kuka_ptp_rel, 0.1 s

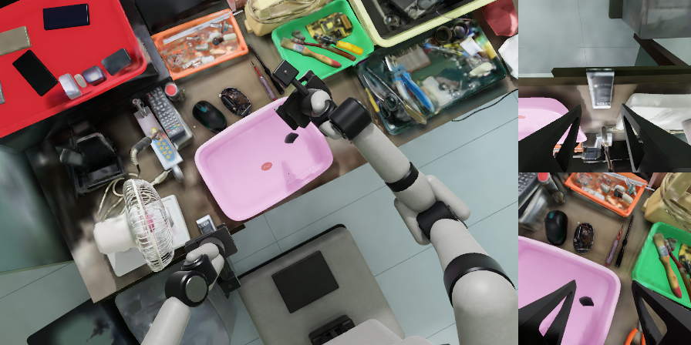R joints -15 18 -11 -110 11 78 -16, 562 -139 123, 52 24 -82, 42 -91 -1, 77. L joints -38 68 -66 -122 -76 -26 -50, 358 176 49, 30 0 -96, 1 100 1, 54. Camera 320 58 1102, 12 -6 -99, -46 -89 0

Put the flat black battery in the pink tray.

R: GRIP(77.8)
L: PTP_REL {A1 0.13, A2 -0.29, A3 0.06, A4 0.28, A5 -0.15, A6 -0.02, A7 0.05}
L: GRIP(54.8)
